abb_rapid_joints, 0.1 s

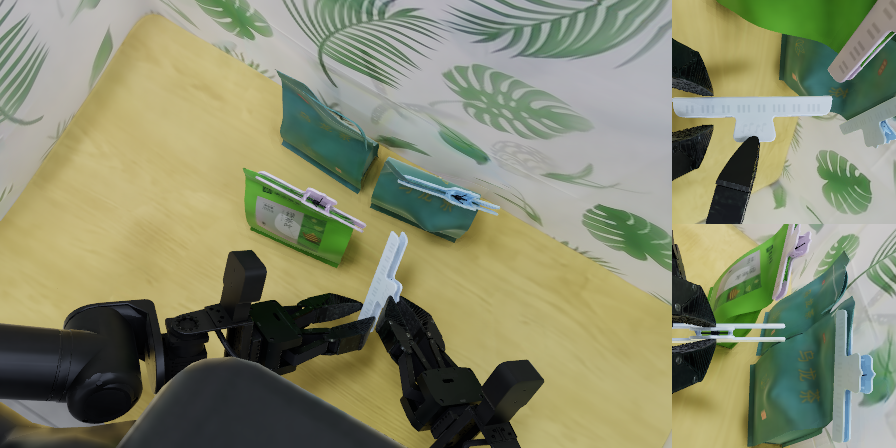R joints 36 -20 16 -118 -26 25 19, 238 -14 144, 50 71 -49, 48 -70 -53, 12. L joints 20 43 -55 -105 54 -15 10, 206 14 107, 62 -61 -50, -26 -76 60, 29. Camera 163 31 987, 15 9 -98, 52 -85 0
T_ROB_R: MoveAbsJ [35.6,-19.9,16.4,-118.1,-25.9,24.8,18.9], vmax, fine, tool0;
T_ROB_R: g_MoveTo 12.1;
T_ROB_L: MoveAbsJ [19.8,42.7,-55.4,-105.0,54.1,-15.2,9.5], vmax, fine, tool0;
T_ROB_L: g_MoveTo 28.6;

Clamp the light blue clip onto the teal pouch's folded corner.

T_ROB_R: g_MoveTo 0.0;
T_ROB_L: MoveAbsJ [20.9,44.0,-55.4,-106.0,54.0,-16.1,9.6], vmax, fine, tool0;
T_ROB_L: g_MoveTo 30.1;
